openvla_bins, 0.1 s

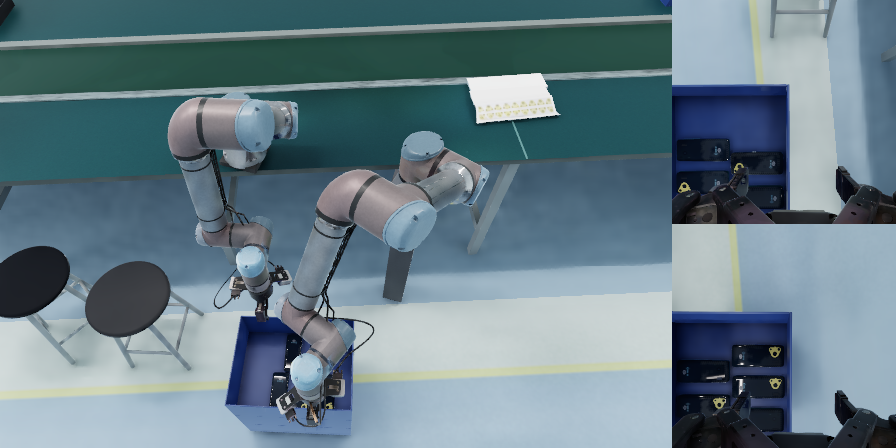R -60 522 1281, 3 57 82, -5 82 -57, 87. L -228 273 1454, 4 57 82, 6 -82 57, 88. Camera 1144, -2 -57 -82

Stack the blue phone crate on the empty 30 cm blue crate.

done
